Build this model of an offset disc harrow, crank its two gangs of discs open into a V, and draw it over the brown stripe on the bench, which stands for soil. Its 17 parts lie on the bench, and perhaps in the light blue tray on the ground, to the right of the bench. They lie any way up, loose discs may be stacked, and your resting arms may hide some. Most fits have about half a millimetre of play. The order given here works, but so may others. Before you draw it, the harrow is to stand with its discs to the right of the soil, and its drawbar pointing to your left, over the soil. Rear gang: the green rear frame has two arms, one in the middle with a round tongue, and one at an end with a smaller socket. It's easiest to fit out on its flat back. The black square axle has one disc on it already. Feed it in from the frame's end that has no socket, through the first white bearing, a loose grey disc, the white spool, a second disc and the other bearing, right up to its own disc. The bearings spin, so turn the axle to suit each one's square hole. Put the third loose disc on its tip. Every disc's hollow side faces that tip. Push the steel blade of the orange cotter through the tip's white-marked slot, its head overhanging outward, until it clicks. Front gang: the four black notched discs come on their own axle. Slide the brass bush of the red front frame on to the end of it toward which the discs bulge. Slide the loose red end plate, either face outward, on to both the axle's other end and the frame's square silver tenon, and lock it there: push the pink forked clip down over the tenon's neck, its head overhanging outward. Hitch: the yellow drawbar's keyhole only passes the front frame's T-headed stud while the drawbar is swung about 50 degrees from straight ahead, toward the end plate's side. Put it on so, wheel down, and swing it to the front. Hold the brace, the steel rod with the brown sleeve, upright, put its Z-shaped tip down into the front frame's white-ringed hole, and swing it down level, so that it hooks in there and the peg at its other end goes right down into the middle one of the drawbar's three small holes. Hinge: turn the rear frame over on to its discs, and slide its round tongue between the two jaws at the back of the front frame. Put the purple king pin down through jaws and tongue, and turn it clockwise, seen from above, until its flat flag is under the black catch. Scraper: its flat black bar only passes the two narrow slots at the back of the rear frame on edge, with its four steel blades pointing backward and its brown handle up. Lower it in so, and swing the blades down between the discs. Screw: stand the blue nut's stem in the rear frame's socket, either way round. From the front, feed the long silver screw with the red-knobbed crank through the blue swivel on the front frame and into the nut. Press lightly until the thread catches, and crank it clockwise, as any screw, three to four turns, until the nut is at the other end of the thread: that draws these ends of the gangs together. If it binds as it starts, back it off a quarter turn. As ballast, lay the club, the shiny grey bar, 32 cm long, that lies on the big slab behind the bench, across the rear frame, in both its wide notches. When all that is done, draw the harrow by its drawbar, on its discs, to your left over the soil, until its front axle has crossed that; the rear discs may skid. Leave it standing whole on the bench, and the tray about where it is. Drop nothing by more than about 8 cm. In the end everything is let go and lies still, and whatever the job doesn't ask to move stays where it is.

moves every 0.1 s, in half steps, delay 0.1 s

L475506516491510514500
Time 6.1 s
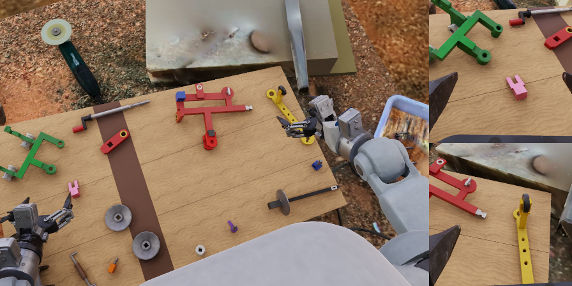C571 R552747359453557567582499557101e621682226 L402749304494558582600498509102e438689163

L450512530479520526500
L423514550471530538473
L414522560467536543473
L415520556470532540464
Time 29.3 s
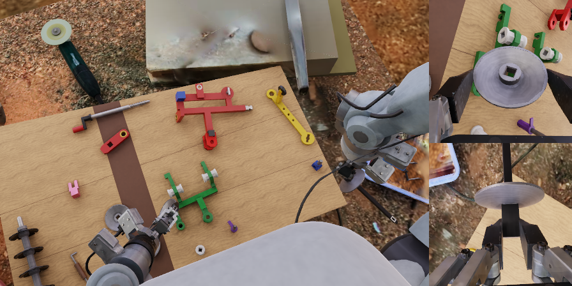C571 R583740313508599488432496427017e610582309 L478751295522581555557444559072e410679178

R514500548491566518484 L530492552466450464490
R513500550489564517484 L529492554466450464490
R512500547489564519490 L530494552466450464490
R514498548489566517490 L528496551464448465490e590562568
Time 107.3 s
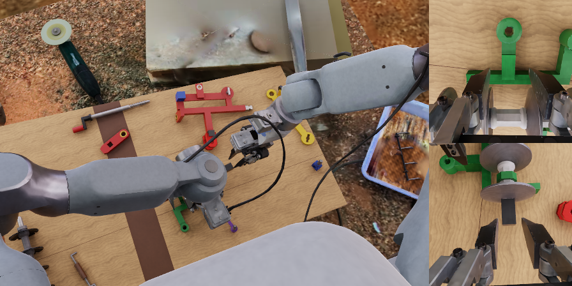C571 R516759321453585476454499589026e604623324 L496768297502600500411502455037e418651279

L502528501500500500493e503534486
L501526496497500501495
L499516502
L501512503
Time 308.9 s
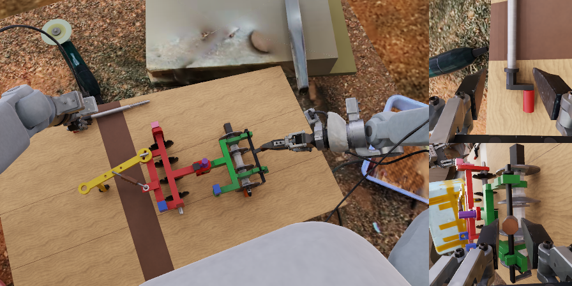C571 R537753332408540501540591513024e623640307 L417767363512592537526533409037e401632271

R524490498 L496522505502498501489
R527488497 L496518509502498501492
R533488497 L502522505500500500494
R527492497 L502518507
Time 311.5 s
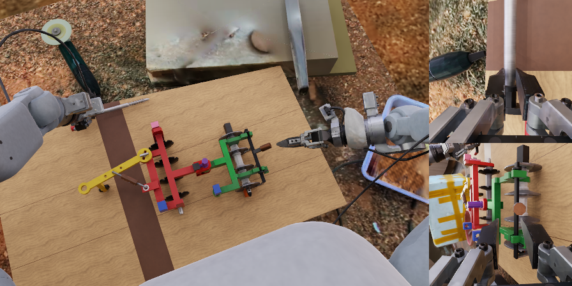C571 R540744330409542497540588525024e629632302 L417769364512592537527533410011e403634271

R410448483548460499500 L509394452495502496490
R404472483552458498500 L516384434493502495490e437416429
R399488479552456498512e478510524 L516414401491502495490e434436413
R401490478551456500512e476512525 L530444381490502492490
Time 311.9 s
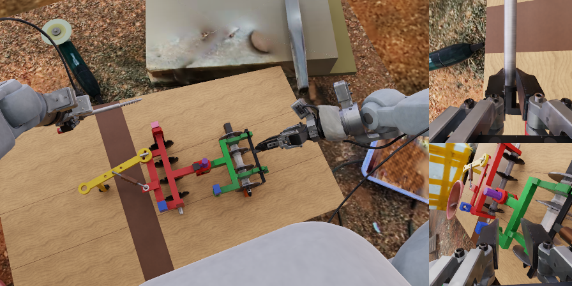C571 R524739325414549486529570565027e628628305 L417749352513593534529529409011e392620260

R401492480549456499517 L528474367486504493490
R402494476550456497511 L524486372486504493490
R401488480552456498516 L520490367488502493490e460496408
R402490476552456498511 L521490358486500493490e460502395
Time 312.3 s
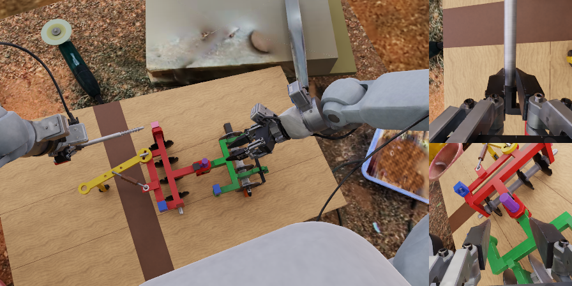C571 R508740321420557479508544590044e622629311 L420745329517595526528520406011e384614246

R406496478548458499510e449512539 L527488359486500491490
R411502475546460498505e447516538 L527484365488502493490
R428522482535468498500 L520494367486502493490
R443534481526474499500 L521500375488502493490e486514405
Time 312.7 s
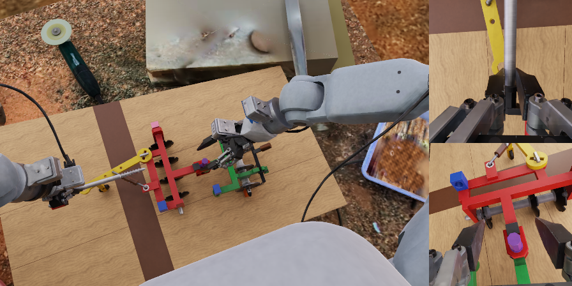C571 R490743316429567478478508597055e610631319 L424744297522596515529508405011e378614225

R466538494518486498500 L517520404491500495490e492524431
R479532494511490500500 L518538428493500495490
R490518498504496500500 L510538455
R496506500 L505532463496500499490
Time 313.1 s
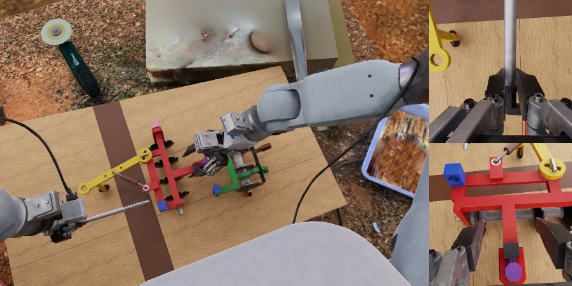C571 R485748316431569479470499595055e603633323 L426749282524597510529503404011e377616215

L504516482
L501506492
hold
hold
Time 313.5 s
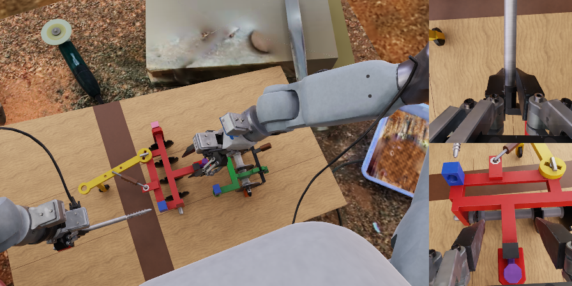C571 R485749316431570479470500595055e602634324 L426751280524597509529501404011e377617214

R491520496500500500482
R483534494500500500482
R487526495500500500487
R487520500502500501491
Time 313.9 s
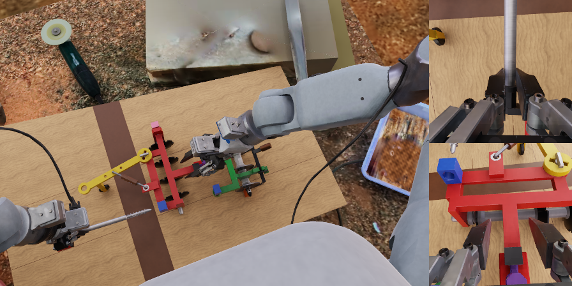C571 R483753314432570479470500595039e599637325 L426751280524597509529502404011e377617214

R485520501502500501494
R484520496499500502495
R491512501
R490510503
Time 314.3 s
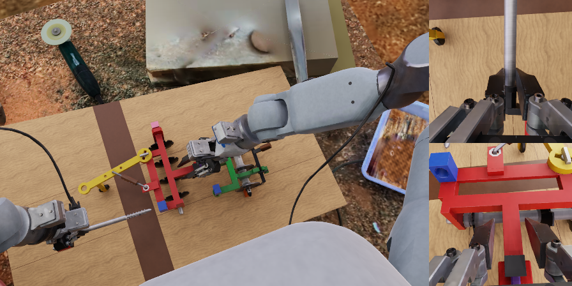C571 R481757314431569479470500595033e597639325 L426751280524597509529502404011e377617214

R489510502
R487508500
R488510498
R491506501
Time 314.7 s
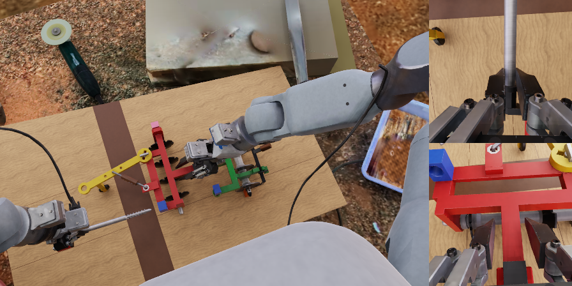C571 R479759314431569479470499595033e595641326 L426751280524597509529502404011e377617214

R494504500
R493502502
R494500500500500500467
R497500503500500500467
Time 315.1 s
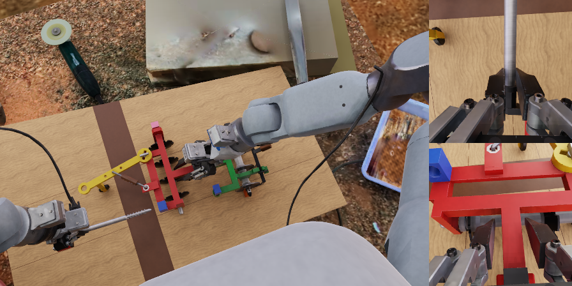C571 R478760313431569479470500595028e594642326 L426751280524597509529502404011e377617214

R499500504500500500478
R499498502502500501483
R499498502502500501483
R499498502500500500483
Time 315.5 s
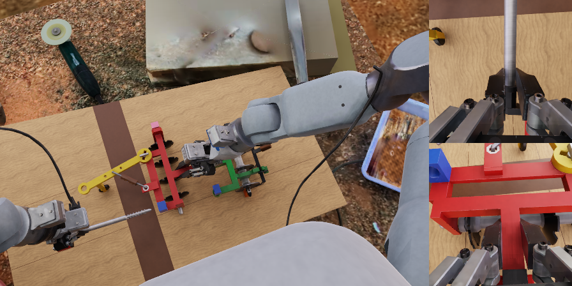C571 R478760313431569479470499595018e594642326 L426751280524597509529502404011e377617214

hold
hold
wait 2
L506500502
L511500504
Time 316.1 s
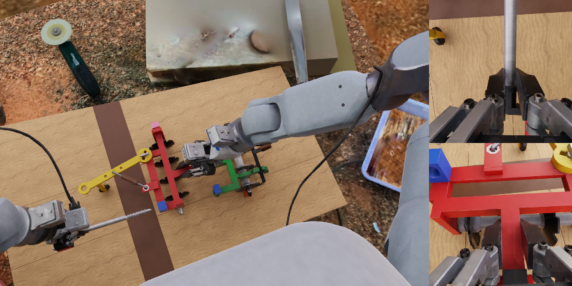C571 R478760313431570479470500595018e594642326 L426751280524597509529502404011e377617215

L518500504
L519500507
L517500506
L515498506
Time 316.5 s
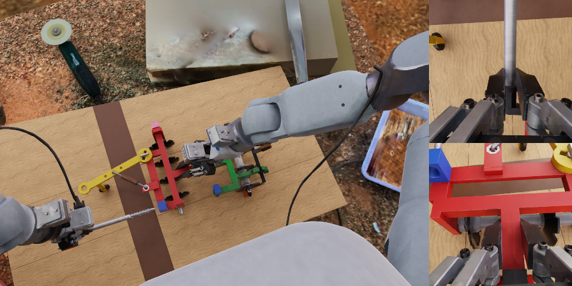C571 R478760313431570479470500595018e594642326 L429752280524597509529502404011e377618216

L514498507
L514498507
L513498505
L513498505
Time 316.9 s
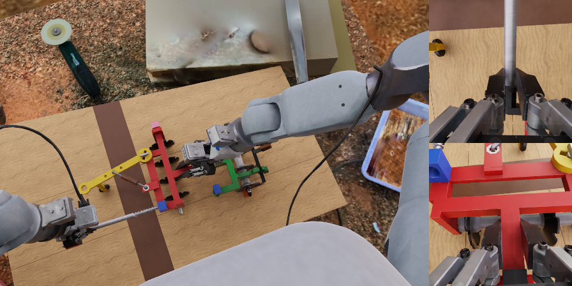C571 R478760313431570479470500595018e594642326 L431751281524597509529502404011e377618218

L513500505
L512500507
L511498504
L513498505
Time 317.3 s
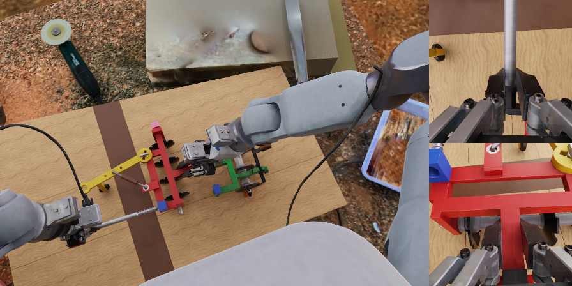C571 R478760313431570479470500595018e594642326 L433752282524597509529502404011e377618220

L513498505
L513498505
L512498507
L512498507
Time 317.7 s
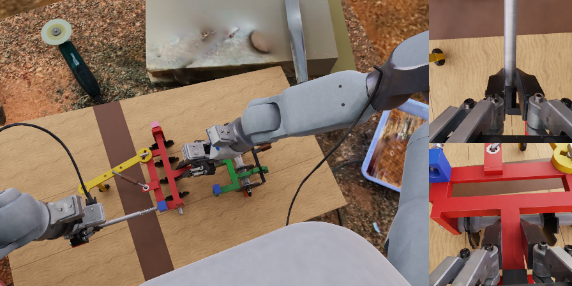C571 R478759313431570479470500595018e594642326 L435752282524597509529502404011e377618221

L509498505
L506500502
L504500501
L504498501
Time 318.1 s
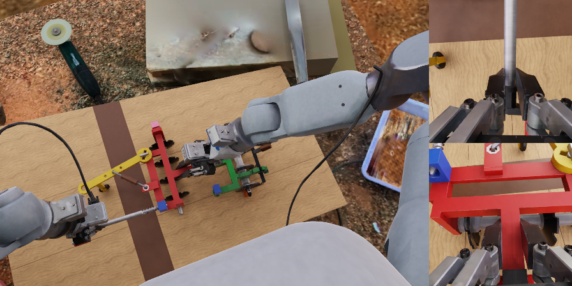C571 R478759313431570479470500595018e594642326 L436751283524597509529502404012e377619223

L503498503
L503498503
L503498503
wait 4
L517500506
L534500511
L540500513
L537500510
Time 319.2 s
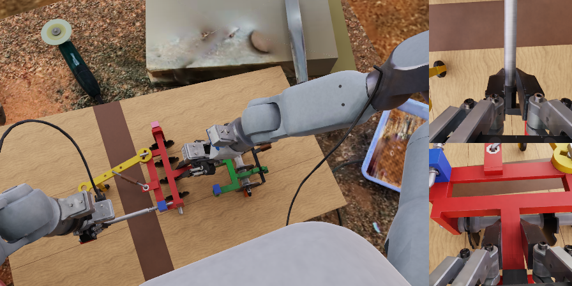C571 R478759313431570479470500595018e594642326 L440751284524597509529502404011e378619225

L530500507
L523500507
L533500510
L546502513
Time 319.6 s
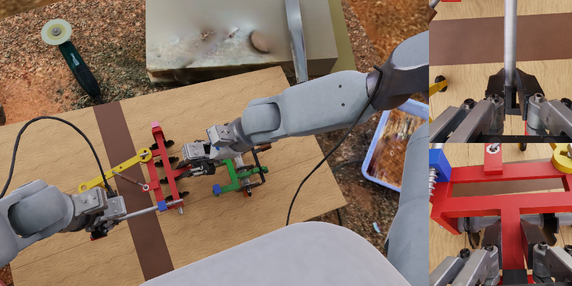C571 R478759313431570479470500595018e594642326 L447751286524597509530501404011e379621232

L552500515e515502552
L543500512e516498549
L531500509
L516502504
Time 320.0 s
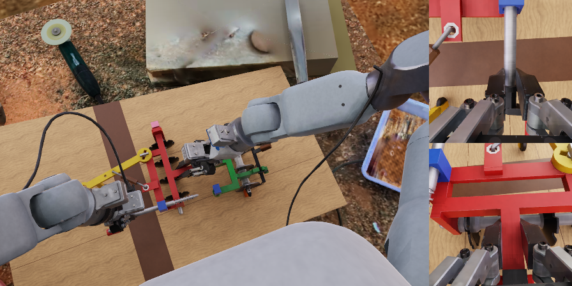C571 R478759313431570479470500595018e594642326 L456751289524597509529502404011e381621240

L514502503
L516502504e512488530
L518500504e515484535
L509500504
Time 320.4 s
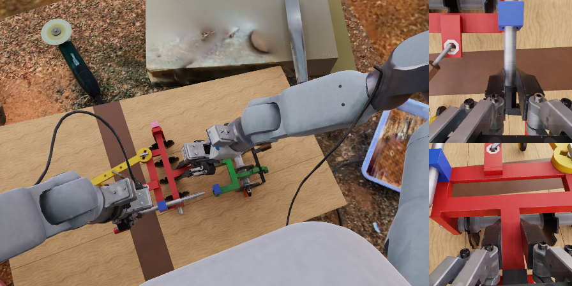C571 R478759313431570479470500595018e594642326 L460751290525596509529502404011e383621244

L509502504
L512502502
L514500503e516484532
L507500503e516476532
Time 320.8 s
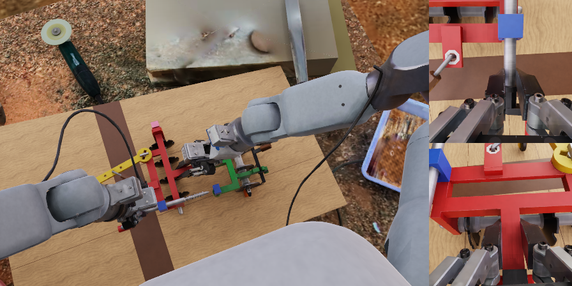C571 R478759313431570479470500595018e594642326 L463752291525596509530501405011e385620248

hold
L496502499
hold
hold
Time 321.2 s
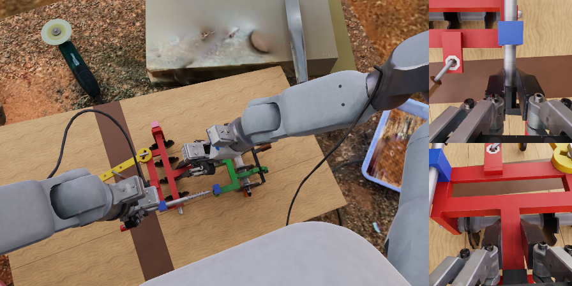C571 R478759313431570479470499595018e594642326 L463751291525596509529502404011e386617251

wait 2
L500502500498500499490
L504502501
L507500503499500497490
L509500504e514482525
L509500505e519478530
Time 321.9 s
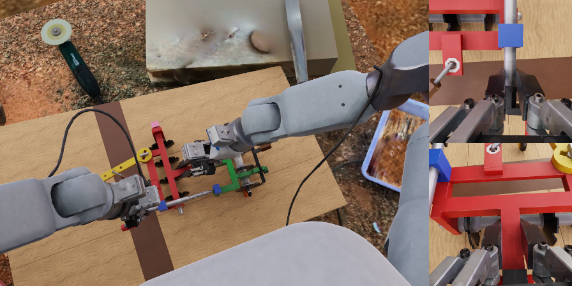C571 R478759313431570479470500595018e594642326 L464752291526596508529501404011e387617252

L505500504
L507502505
L509500505
L507500505e513488518
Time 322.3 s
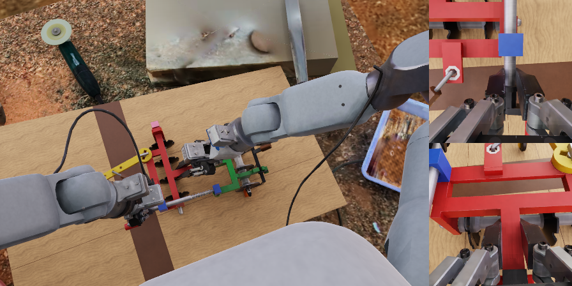C571 R478759313431570479470500595018e594642326 L466752292526596508529500404011e389615256

Le510488514
hold
hold
hold
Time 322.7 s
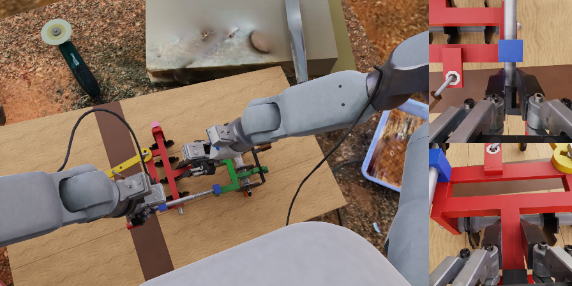C571 R478759313431570479470500595018e594642326 L467752292526596508529500404011e391613258

hold
L497500501500500500514
L497500501500500500511
L498500499500500500509
hold
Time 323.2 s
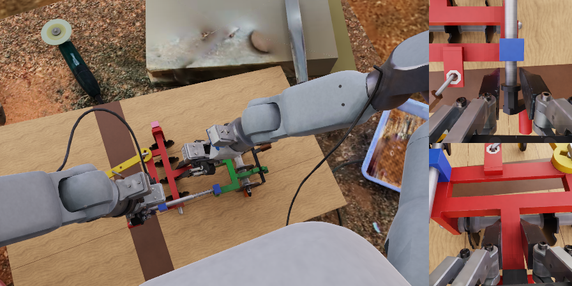C571 R478759313431570479470499595018e594642326 L467752292526596508529500404021e390613258

hold
hold
hold
L496482499
L493466497
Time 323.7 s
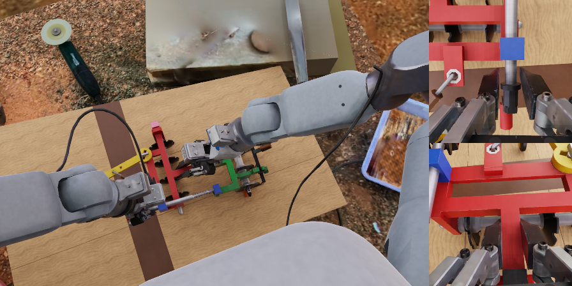C571 R478759313431570479470499595018e594642326 L466751292526596508529500404021e390612257

L486458497
L481460493501502496500e493454474
L460480487506500485515e474470439
L437500481508500478515
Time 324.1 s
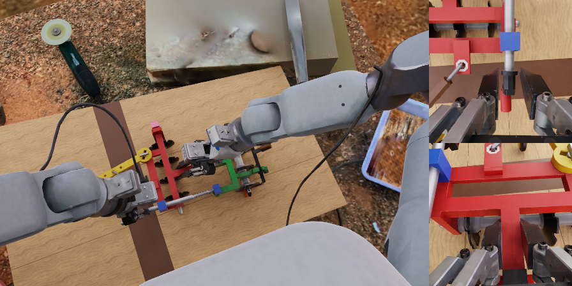C571 R478759313431570479470499595018e594642326 L463743292532594510527501404025e387607249

L428514475507498477527
L436512482508498479519
L448510489506498485516
L460510492502498490507
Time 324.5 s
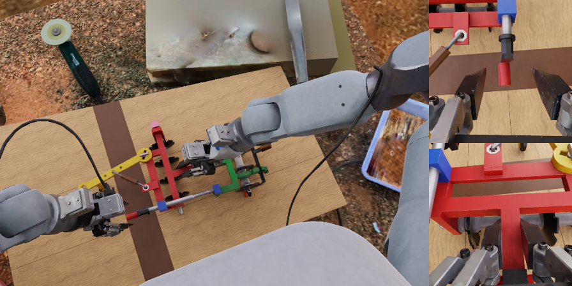C571 R478759313431570479470499595018e594642326 L451745287546588515528502404052e381608234

L479504499e491514473
L489504500e494512483
hold
hold
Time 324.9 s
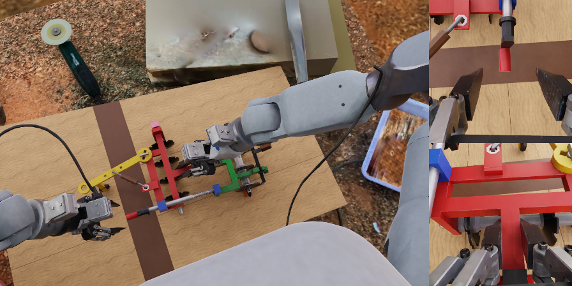C571 R478759313431570479470499595018e594642326 L449745287548587515528501404055e379609230

hold
hold
L506520502509498504480
L511536504517498506480
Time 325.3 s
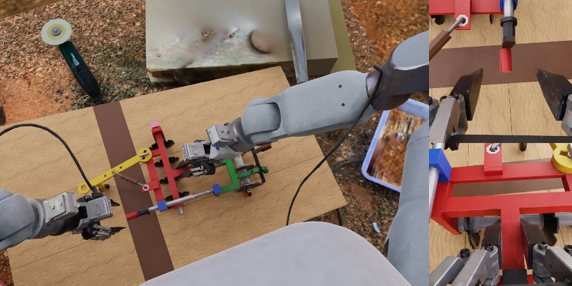C571 R478759313431570479470499595018e594642326 L448747289546587519529505404050e379610230

L516528491509500504485
L515524493506500502490
L512524502507500503493
L515522499506500502495
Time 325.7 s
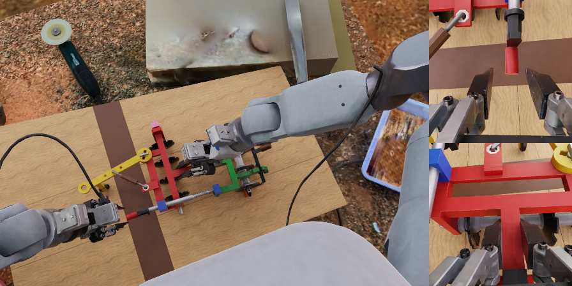C571 R478759313431570479470499595018e594642326 L450752288544587525529512405032e379613231

L511514500
L511510500
L509510504
L508512507
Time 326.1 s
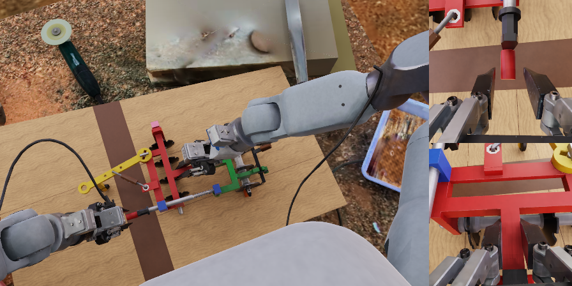C571 R478759313431570479470499595018e594642326 L452756288543586526529514405030e379616233

L509514505e502516507
L507508505e499512502
L503506503
L501506503
